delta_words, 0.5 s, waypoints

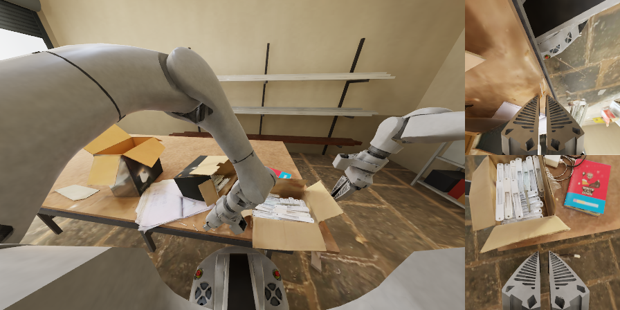R 472 444 451, -18 98 13, 34 -6 94, 21. L -119 548 384, -49 83 26, -47 0 -88, 15. Base. Camera 566, 0 45 89, 100 0 0

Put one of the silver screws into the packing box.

R right 0 tipaway 0 open 1 L right 1 down 1 away 1 tipaway 0 close 15 B500500500
